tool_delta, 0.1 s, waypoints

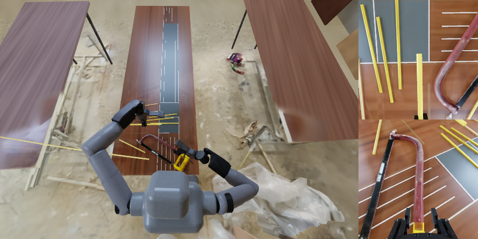R -14 1175 303, -67 64 39, 51 1 86, 35. L -234 1111 465, 0 100 0, 2 0 -100, 7. Camera 1226, 1 91 41, 100 -1 0

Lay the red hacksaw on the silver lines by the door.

R501510481499499499501 L519500507500500500493
